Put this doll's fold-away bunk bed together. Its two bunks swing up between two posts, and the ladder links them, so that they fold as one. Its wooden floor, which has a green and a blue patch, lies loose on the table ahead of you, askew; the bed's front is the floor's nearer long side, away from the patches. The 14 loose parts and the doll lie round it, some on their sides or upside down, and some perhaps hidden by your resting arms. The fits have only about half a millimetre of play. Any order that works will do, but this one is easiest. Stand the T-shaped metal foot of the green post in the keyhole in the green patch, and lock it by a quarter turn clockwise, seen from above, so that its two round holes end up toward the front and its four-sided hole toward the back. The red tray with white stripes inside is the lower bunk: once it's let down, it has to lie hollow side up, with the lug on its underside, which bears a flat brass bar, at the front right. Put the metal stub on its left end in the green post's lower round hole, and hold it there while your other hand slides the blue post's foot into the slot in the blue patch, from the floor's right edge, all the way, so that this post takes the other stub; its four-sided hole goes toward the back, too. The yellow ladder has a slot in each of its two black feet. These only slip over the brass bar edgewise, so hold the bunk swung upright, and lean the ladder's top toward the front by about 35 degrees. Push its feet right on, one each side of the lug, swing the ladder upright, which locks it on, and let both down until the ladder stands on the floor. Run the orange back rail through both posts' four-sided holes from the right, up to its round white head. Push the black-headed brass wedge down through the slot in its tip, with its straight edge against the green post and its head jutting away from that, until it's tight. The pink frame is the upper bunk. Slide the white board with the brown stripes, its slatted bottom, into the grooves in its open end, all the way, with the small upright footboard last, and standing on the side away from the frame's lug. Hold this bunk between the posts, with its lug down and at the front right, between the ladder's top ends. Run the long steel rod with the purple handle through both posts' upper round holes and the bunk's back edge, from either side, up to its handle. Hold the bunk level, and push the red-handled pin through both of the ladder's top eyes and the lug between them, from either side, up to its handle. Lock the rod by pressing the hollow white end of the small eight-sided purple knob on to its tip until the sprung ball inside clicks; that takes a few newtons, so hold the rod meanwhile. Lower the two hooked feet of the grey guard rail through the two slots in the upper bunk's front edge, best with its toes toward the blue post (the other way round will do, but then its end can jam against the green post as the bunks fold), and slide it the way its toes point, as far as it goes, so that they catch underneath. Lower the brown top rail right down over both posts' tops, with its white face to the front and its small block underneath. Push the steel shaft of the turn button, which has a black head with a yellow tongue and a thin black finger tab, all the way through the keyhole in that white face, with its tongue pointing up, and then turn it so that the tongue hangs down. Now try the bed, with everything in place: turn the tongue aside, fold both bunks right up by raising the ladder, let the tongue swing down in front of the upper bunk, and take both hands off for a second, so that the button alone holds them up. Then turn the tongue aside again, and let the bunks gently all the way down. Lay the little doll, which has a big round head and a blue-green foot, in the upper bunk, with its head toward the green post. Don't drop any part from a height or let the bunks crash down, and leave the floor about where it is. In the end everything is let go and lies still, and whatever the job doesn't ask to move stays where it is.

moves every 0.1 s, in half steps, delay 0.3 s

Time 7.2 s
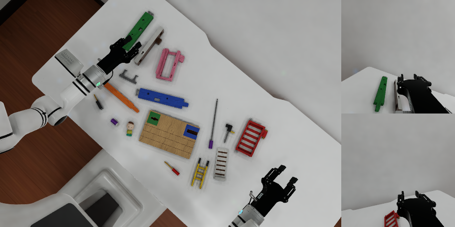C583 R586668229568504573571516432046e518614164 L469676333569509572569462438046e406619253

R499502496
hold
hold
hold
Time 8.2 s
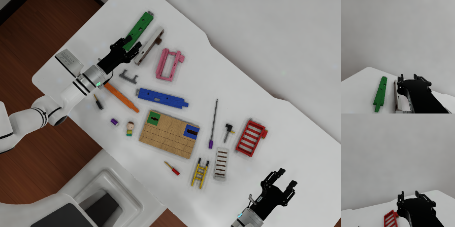C583 R586668227569504573571516432046e519613164 L469676333569509572569462438046e406619254

L449504536511496520500e505488526
L445506533509496519500e508486531
L447510527505496520500e511482536
L451512520503496519500e516478540
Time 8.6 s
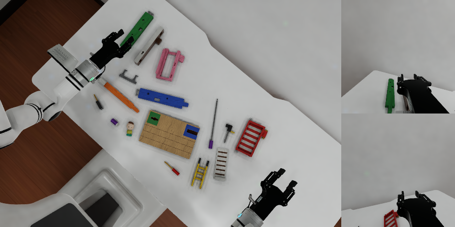C583 R586668227569504573571516432046e519613164 L461676338566511574574474438046e406618256

L469512506500500515500e507480535
L478512498495500509500e500482531
L489512489492500506500e504480532
L510504480492504500500e504480530
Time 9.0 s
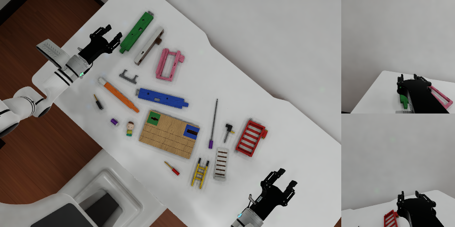C583 R586668227569504573571516432046e519613164 L451678342562517576578485440046e408615263

L526498474491504494500e501482525
L539490471492504492500e501480525
L550480470491506487500e505478526
L553470473492508483500e504480524
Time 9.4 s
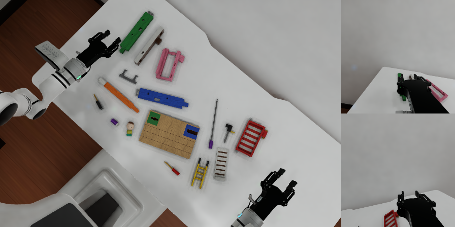C583 R586668227569504573571516432046e519613164 L451681338563523575578482440046e409611269

L552468475493508486500e503482519
L547468480495506486500e504484518
L537470485497504489500e501490511
L519482493e500494506
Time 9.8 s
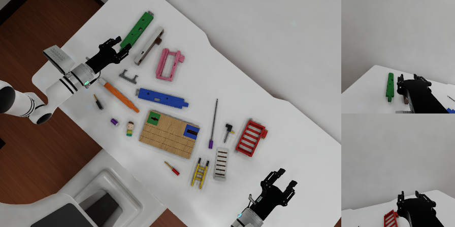C583 R586668227569504573571516432046e519613164 L462677331568521570573470438046e409608273

L506492500e499498502
L499498504
hold
L497500503
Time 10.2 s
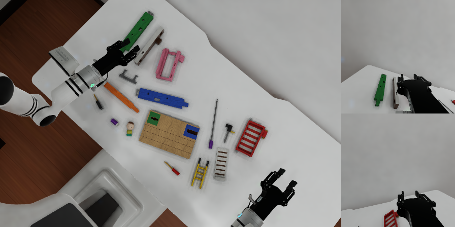C583 R586668227569504573571516432046e519613164 L469672328571518568569464437046e410605275

L497500503
L497502503
hold
hold
hold
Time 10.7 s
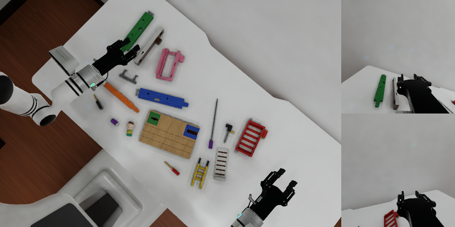C583 R586668227569504573571516432046e520613164 L469672329571518568569464437046e410605276

hold
R482498497490496506500 L492494477493508511500
R479496494488494507500 L494492478493508511500
R479478492486492513500 L493478479491508516500
R462484488476490518500 L488480461487514525500
R458478488476488520500 L484470458484516527500
